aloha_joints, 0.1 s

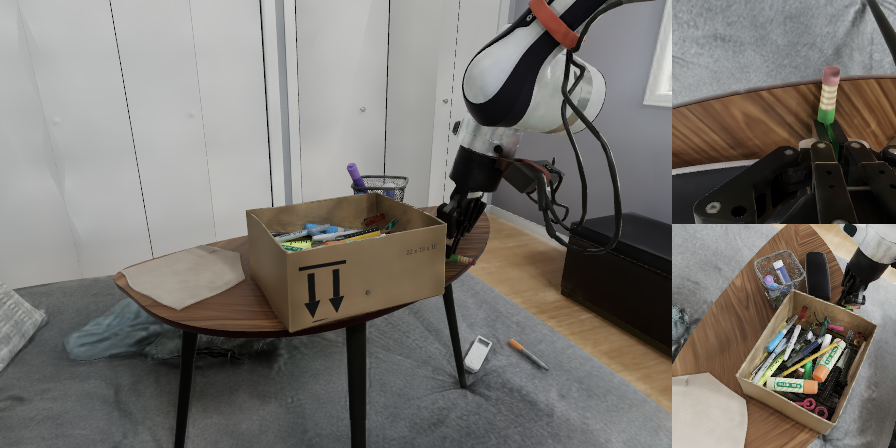R joints 2 4 4 -136 18 149 -25, 548 84 23, 19 19 -96, -32 94 13, 7. Camera 36 595 309, 82 -48 -32, -52 -86 -4
[0.040, 0.078, 0.070, -2.368, 0.315, 2.608, -0.439, 0.08]

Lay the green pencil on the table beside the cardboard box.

[0.041, 0.087, 0.074, -2.366, 0.325, 2.630, -0.464, 0.00]
